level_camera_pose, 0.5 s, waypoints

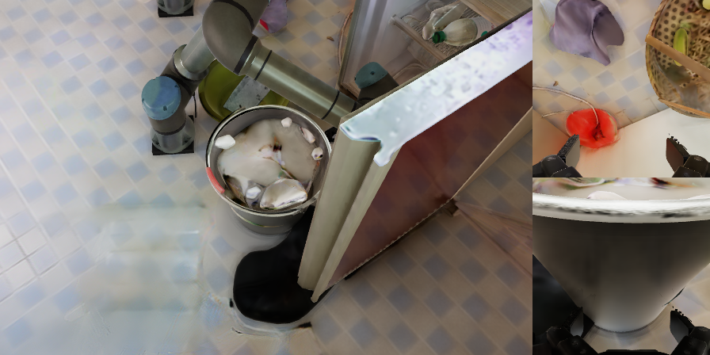R 167 1170 628, -70 68 -21, -28 0 96, 88. L 17 896 1521, 50 87 2, -8 2 100, 87. Camera 1339, 0 90 44, 100 0 0
R542793407430568479472500596088 L504724630550587502492502600087

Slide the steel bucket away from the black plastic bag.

R537794406430568479472500596088
